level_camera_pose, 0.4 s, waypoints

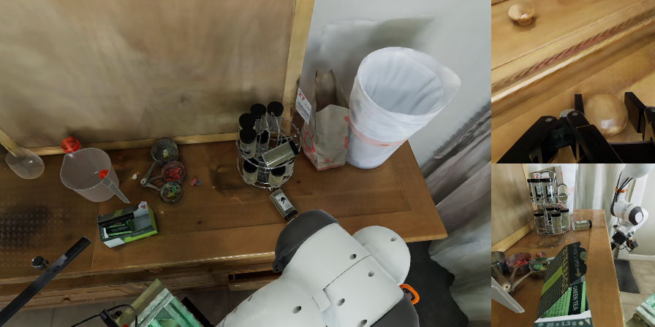R 194 1087 224, -45 67 59, -86 -50 -9, 43. Camera 896, 0 87 49, 100 0 0
R549772306455567559414450491043

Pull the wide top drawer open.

R551772286455567560414450491003
